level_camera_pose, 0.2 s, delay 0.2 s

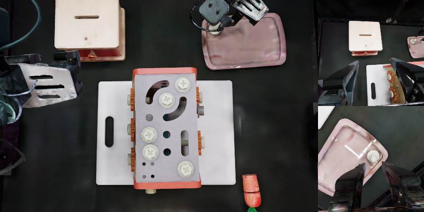R 149 626 293, -15 98 -14, -72 -1 69, 31. L -176 419 133, 10 71 70, 99 -14 1, 61. Camera 698, -1 99 12, 100 1 0
R537657323485598486428499569031 L456605283510571570599486501061

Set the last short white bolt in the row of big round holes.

R538657324485598486428499569030
